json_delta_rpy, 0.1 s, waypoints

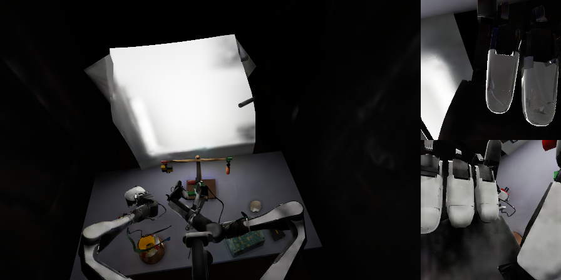R 422 40 324, 85 -21 -48, -24 -97 0, 65, tips 41 112 69, 44 21 77, 27 72 3, 40 72 -13, 54 69 -27. L 493 325 43, 25 -9 -97, 60 79 8, 52, tips 29 -102 69, 26 -24 72, 28 -67 7, 43 -64 -4, 59 -60 -15. Camera -71 -33 1175, 65 -4 -76, -9 -100 -3

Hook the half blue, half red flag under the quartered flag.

{"right": {"position": {"x": -0.5, "y": -0.2, "z": 0.6}, "rotation": {"roll": -0.1, "pitch": -0.1, "yaw": 0.0}, "grip": 0.75, "thumb": {"thumb_x": 0.1, "thumb_y": -0.8, "thumb_z": -0.1}, "index": {"index_x": 0.2, "index_y": 0.8, "index_z": -0.1}}, "left": {"position": {"x": 14.5, "y": -6.3, "z": 5.0}, "rotation": {"roll": 5.3, "pitch": -1.9, "yaw": -8.0}, "grip": 0.36}}
